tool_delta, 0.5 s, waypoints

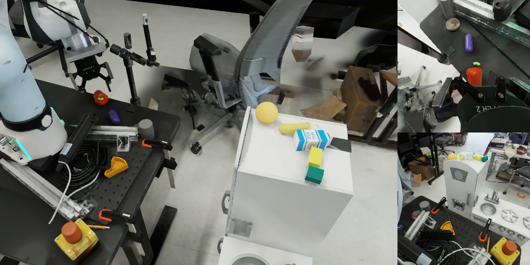R -369 710 886, 25 90 -34, -88 7 -47, 79. Camera 744, 0 72 70, 100 0 0

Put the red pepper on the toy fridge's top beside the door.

R492500517496497499501
